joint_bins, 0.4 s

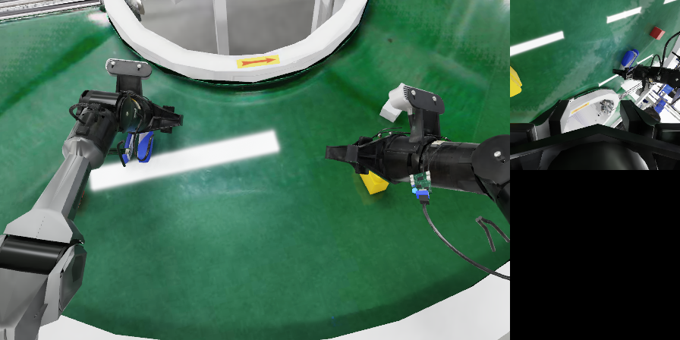R joints 0 91 -63 56 45 -31, 387 -166 193, 50 58 -64, -17 79 59, 61. L joints -13 147 -126 0 45 -1, 600 163 17, 50 -10 -86, 21 98 1, 72. Camera 35 6 829, 47 -4 -88, -9 -100 0

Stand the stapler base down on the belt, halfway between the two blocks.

128 128 128 128 128 128 181 128 129 127 128 129 128 168
